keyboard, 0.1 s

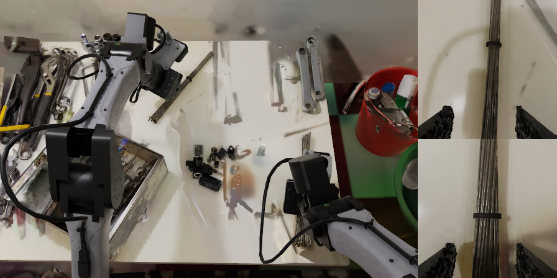R 187 837 301, 7 85 52, 99 1 -14, 49. L -119 792 562, 25 89 39, 84 0 -54, 51. Camera 855, -2 89 46, 100 3 0

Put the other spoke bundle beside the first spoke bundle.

L> x1
